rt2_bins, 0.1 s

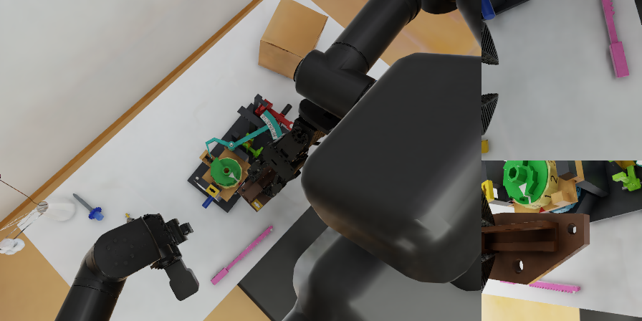R 182 18 241, 1 48 -88, -100 4 1, 26. L 243 250 148, 1 0 -100, 26 97 0, 31. Camera 140 119 1049, 14 -14 -98, -70 -71 0

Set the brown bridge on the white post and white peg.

0 146 139 130 127 127 135 237 128 128 128 128 128 128 173
